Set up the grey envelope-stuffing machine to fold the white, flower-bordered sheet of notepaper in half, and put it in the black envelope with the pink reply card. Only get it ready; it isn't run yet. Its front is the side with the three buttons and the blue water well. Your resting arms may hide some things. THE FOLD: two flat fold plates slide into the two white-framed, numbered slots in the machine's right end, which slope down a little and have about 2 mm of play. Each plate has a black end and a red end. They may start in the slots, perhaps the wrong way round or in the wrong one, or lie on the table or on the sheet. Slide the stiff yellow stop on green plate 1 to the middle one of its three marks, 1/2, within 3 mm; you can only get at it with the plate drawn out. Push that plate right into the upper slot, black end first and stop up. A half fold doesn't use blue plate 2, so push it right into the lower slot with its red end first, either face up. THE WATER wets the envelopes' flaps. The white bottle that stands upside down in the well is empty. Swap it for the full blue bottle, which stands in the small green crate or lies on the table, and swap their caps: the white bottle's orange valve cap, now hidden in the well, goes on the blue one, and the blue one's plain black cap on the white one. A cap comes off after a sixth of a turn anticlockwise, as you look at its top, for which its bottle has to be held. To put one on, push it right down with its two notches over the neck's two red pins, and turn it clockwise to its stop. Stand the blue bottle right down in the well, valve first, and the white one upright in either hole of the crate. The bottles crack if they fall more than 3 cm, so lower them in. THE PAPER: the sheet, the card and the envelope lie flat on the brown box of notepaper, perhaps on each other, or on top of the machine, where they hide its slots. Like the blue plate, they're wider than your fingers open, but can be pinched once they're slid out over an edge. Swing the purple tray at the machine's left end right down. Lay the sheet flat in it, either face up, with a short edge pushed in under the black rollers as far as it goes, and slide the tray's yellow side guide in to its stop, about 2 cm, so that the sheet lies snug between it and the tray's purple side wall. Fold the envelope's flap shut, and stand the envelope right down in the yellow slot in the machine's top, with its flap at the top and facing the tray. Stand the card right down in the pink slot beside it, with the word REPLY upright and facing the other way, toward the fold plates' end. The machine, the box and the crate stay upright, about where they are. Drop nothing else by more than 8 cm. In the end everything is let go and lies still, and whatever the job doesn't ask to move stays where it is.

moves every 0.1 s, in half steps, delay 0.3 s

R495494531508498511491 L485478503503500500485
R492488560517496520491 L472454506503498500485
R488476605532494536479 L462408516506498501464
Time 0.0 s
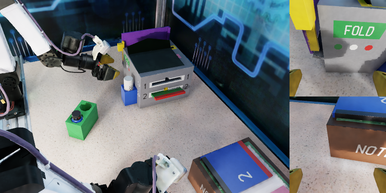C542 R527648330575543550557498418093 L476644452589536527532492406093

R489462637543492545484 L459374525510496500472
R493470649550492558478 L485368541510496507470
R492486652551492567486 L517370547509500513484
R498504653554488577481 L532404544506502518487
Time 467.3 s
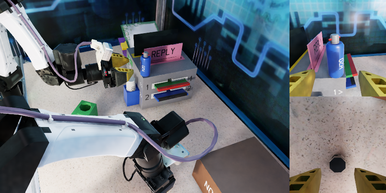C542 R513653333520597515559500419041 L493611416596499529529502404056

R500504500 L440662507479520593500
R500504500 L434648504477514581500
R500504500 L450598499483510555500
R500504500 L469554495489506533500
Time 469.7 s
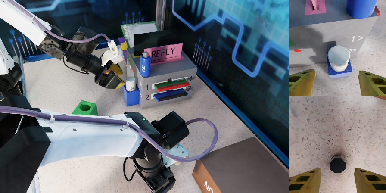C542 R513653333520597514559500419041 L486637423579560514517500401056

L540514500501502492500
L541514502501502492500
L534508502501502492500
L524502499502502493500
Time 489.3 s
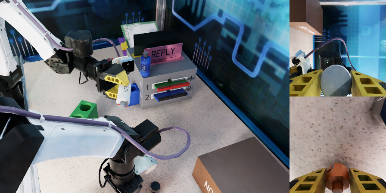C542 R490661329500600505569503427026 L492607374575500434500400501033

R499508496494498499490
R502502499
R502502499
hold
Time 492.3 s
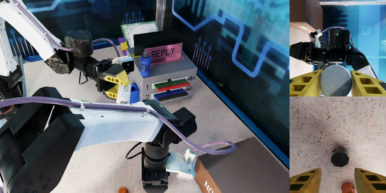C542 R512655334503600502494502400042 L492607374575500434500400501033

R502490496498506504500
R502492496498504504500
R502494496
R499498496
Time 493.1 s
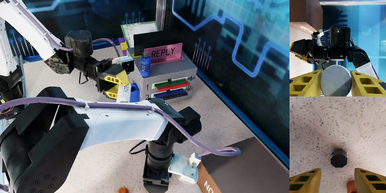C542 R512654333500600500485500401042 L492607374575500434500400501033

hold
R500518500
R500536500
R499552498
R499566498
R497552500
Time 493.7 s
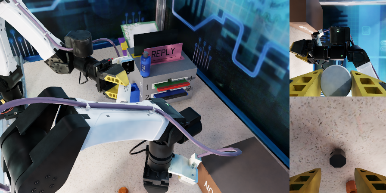C542 R513654333500600500485500401042 L492607374575500434500400501033

R502534503
R506516505504500495500
R504512505504500495500
R501512502
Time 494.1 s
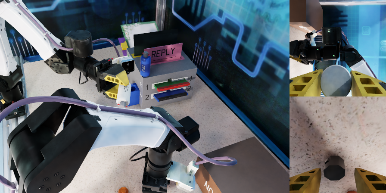C542 R512661332498600499485499401042 L492607374575500434500400501033

R498512501
R497510500
R500504500
hold
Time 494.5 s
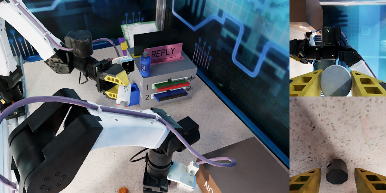C542 R512662332500600500485500401042 L492607374575500434500400501033

R501496502
hold
hold
hold
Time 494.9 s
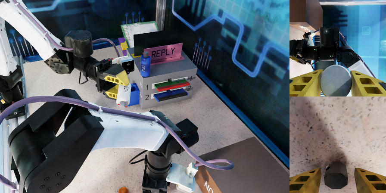C542 R512663332500600500485500401042 L492607374575500434500400501033

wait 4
R500496500500500500460
R500496500500500500460
R500496500500500500475
R500496500500500500475
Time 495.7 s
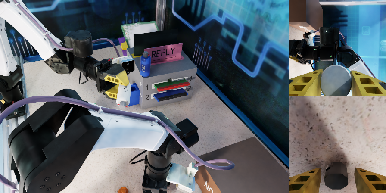C542 R512663332500600500484500401026 L492607374575500434500400501033

R500496500500500500475
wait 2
R500474500
R500452500
R500430500
R505414504
R509428518519484489490
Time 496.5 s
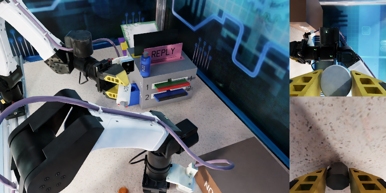C542 R511662332499600499484499401026 L492607374575500434500400501033

R508446531534470482490
R511454552556446469490
R519456570574428456490
R526440583581414438490
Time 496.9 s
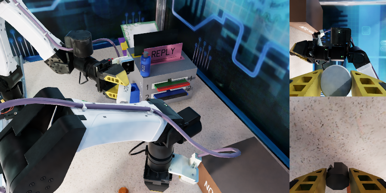C542 R513651333505600505488505401026 L492607374575500434500400501033

R534418594585406423490
R529398590580402406490
R523382585578402396490
R505374571570406386490
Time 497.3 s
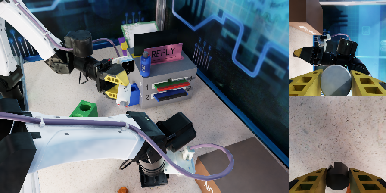C542 R511646338515591538522535409026 L492607374575500434500400501033

R492364560565408378490
R474360546559412370490
R462358536554416364490
R444366521549420357490
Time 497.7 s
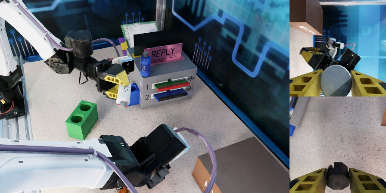C542 R510635344525565571569539440026 L492607374575500434500400501033

R429372512547424354490
R414382501542428350490
R402388492538432348490
R417406509531446373490
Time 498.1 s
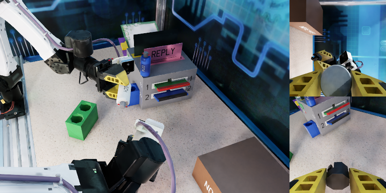C542 R502622345525533591596501474026 L492607374575500434500400501033

R433424527524458398490
R460448527518472433490
R473466520512480456490
R486480508509488471490
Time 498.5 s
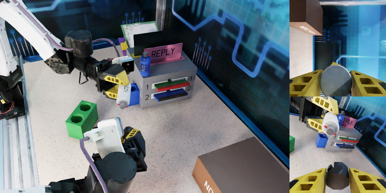C542 R492611345513509599587451493026 L492607374575500434500400501033

R489488505506490481490
R489494505504490485490
R489496505503490488490
R492496506505492489490
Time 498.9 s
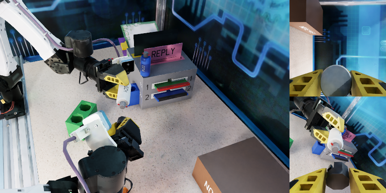C542 R490607347509504599579439495026 L492607374575500434500400501033

R494496505503494490490
R497494502502496493490
R498494501
hold
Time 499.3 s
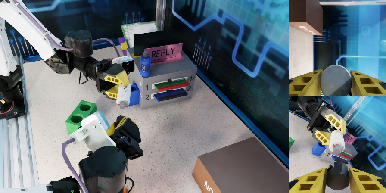C542 R489608347506503600577436497026 L492607374575500434500400501033

hold
hold
hold
R503500510
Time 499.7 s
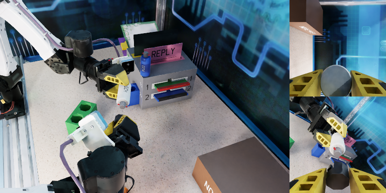C542 R488607347505502600575434498026 L492607374575500434500400501033

R501500519501498502490
R503498518
R510494517
R512486516505504496490
R511486519505504496490
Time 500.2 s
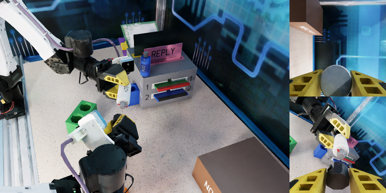C542 R487609349501503600576435501026 L492607374575500434500400501033

R516484518506506498490
R517482520506506498490
R519480519506506498490
R519480516506506498490
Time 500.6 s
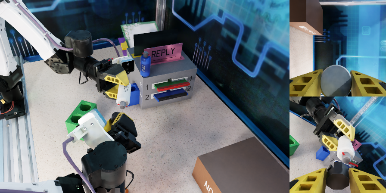C542 R485609352498502600576435503026 L492607374575500434500400501033

R520476510506508498490
R520474507505508496490
R519474506505508496490
R519474506503508498490
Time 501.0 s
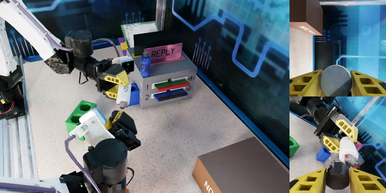C542 R485610354497501600576435503026 L492607374575500434500400501033

R520476503503508498490
R520478503503508498490
R516484501503508500490
R510492500
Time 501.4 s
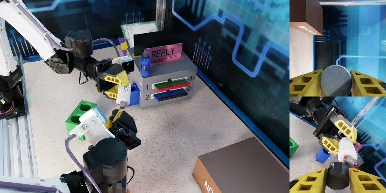C542 R486609354497501600575434502026 L492607374575500434500400501033

R506496501
R503496500
R500496500
R497496500
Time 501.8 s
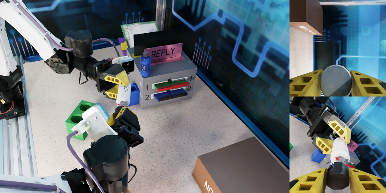C542 R488608355501500600576434499026 L492607374575500434500400501033

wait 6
R498498504
R499496508
R502496513
R505498514
R507502510
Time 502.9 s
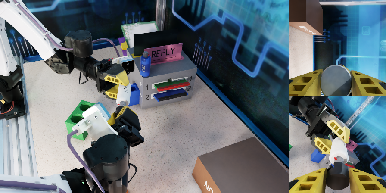C542 R487607355500500600576435499026 L492607374575500434500400501033

R508508507
R510510510
R509510516
R509510516
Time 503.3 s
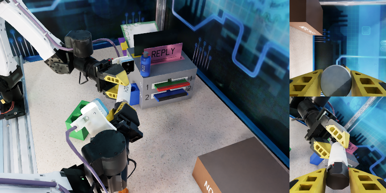C542 R487605357500499600575433499026 L492607374575500434500400501033

R506510518499500496490
R504510519498500491490 L498500497
R502510523500498500490 L495500494
R499510523498498511490 L496500491
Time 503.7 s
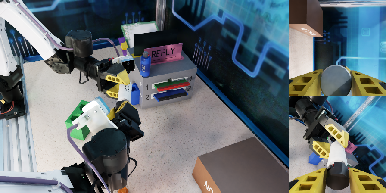C542 R488605358502499600575434498026 L492607375577500436500400501033

R499510518499496513490 L493500488
R496510515498496511490 L491500484500508500490
R495510514499494508490 L490500483500508500490
R493510515499494506490 L490500483500508500490
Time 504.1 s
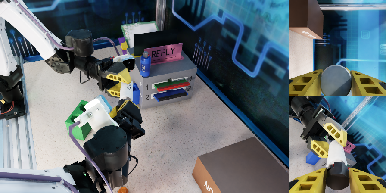C542 R489605359504498600575434496026 L493607377578500438500400501033

R493510515498494504490 L491500484500508500490
R492510513498494504490 L491500484500508500490
R492510513498494504490 L491500484500508500490
R492510513498492504490 L491500484500508500490
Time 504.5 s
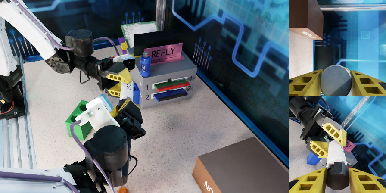C542 R490605359504498600577436495026 L493607377578500438500400501033

R492510513498492501490 L491500484500508500490
R492510513498494501490 L491500484500508500490
R492510513498494501490 L491500484500508500490
R492510513498494501490 L490500483500508500490
R492510513498494501490 L490500483500508500490
R492510499498494501490 L491500484500508500490
R491510484497492500490 L491500484500508500490
R492512469499494498490 L491500484500508500490
R491512454498494497490 L491500484500508500490
R489516448498496497490 L493500490500506500490
R486520453496494498490 L501500504
R484530465494492502490 L511500519500492500490
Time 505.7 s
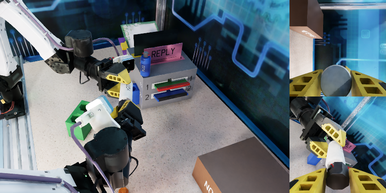C542 R490604356504497600576435495026 L492607374576500435500400501033

R483532477494492505490 L516500525500488500490
R483534487492492506490 L515500524500488500490
R484534492492494506490 L513500521500490500490
R487534492493496508490 L511500519500492500490
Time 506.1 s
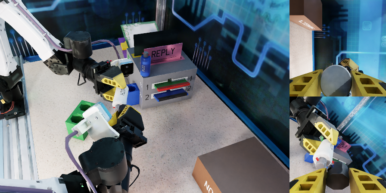C542 R490603351504496600573432494026 L490607371572500431500400501033

R490534493493496508490 L509500513500492500490
R490536493493496508490 L506500508
R494530502495496506490 L505500504
R495520511496498505490
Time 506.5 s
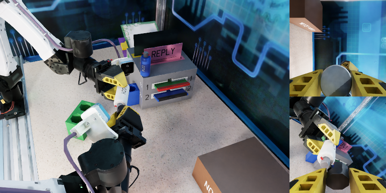C542 R489603351503496600573432496026 L491607373574500432500400501033

R499512518
R503510520
R505510524
R511508525
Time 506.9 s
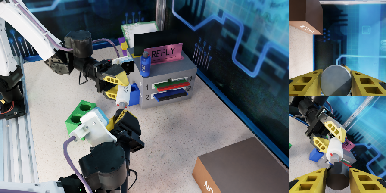C542 R488605351501498600574433498026 L492607374575500434500400501033

R515504524
R517500517500506500490
R519496513502506499490
R518494511502506499490
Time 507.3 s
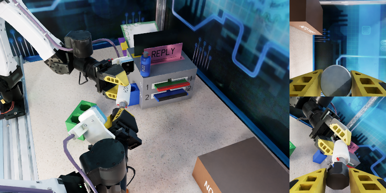C542 R486607353498499600576434501026 L492607374575500434500400501033

R517492510502506499490
R515490511502506496490
R514488509502506496490
R514488509502504496490
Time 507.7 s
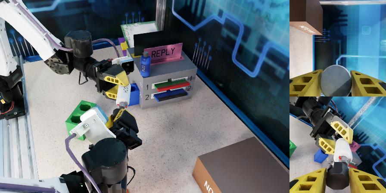C542 R486608354499500600576435501026 L492607374575500434500400501033

R511490505
R507494502
R501496502
R498496501
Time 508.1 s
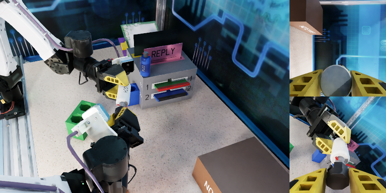C542 R488607355501500600576435499026 L492607374575500434500400501033

R498496501
hold
hold
hold
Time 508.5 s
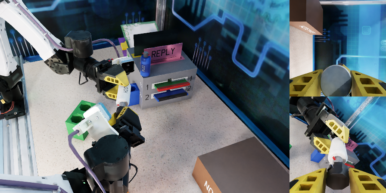C542 R488607355501499600576435499026 L492608374575500434500400501033

hold
hold
hold
R500500503
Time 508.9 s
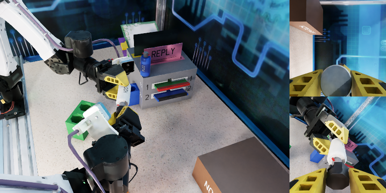C542 R488607355501499600575434499026 L492608374575500434500400501033

R499500508
R498500511
R499500513
R502500506
R504498502
R502498506
R502496513
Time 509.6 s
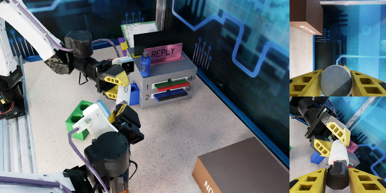C542 R488607357500499600575434500026 L492608374575500434500400501033

R503498518501502494490
R501496519502502489490
R498498514502500489490
R498498511501500502490
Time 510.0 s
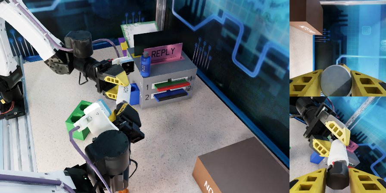C542 R489607358501499600575434499026 L492608374575500434500400501033

R498496511501500514490
R496498508502498516490
R496498505502498513490
R497498502502498509490
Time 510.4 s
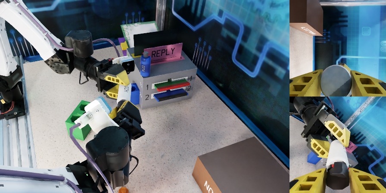C542 R489607360502499600574433498026 L492608375576500435500400501033

R496498501500498507490
R496498501
R496498501
R496498501
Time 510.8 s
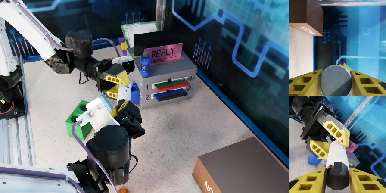C542 R489607361502499600576435498026 L492607375576500435500400501033

hold
R497498500500498517490
R499500498502500533490
R499500498501500549490
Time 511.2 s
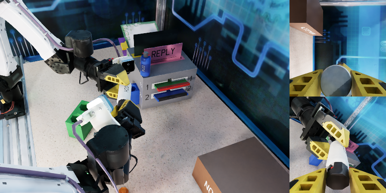C542 R489607361502499600578437498026 L492607375576500435500400501033

R499500498503500558490
R499500498503500565490
R499500498504500569490
R496502498504500576490
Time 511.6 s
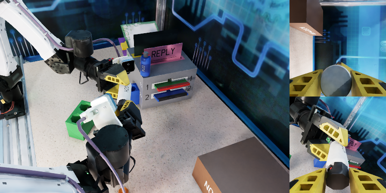C542 R489607361502499600588453497026 L492607375576500435500400501033

R496502498503498582490
R496502498504498586490
R495502496503500589490
R495502496504500586490
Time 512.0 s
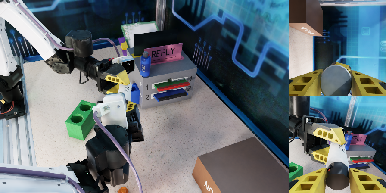C542 R489607361503498600599488497026 L492607375576500435500400501033

R495502496503500582490
R495502496503500558490
R495502496500500534490
R492504496500500517490
